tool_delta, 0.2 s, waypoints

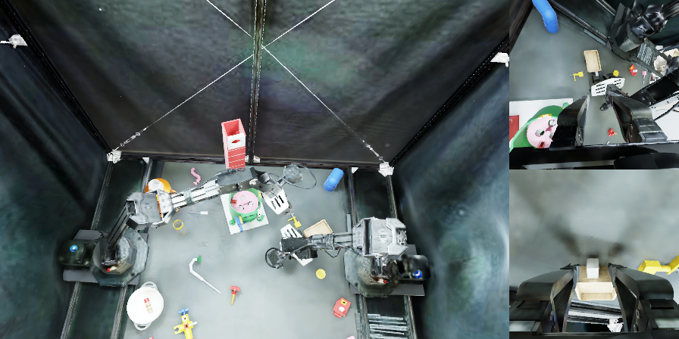R 239 1205 283, 41 88 24, -49 -1 87, 32. L 146 994 350, 58 81 -13, 33 -38 -86, 34. Camera 1226, 4 90 44, 100 -4 0

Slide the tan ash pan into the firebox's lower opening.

R496498511502496499501 L500500500500500500500
